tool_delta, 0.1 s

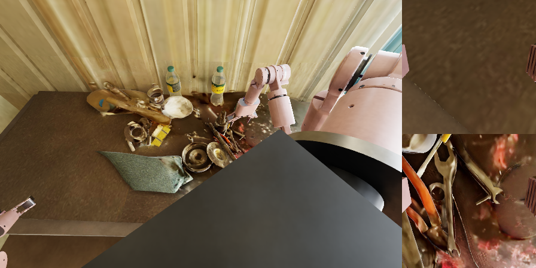R 191 692 554, -4 98 17, 98 0 21, 81. L -693 694 162, -43 65 62, 80 -4 59, 81. Base. Head -35 54. Camera 791, 0 82 58, 100 0 0

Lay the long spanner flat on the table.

R489489504501491496459 L500500500 E501500
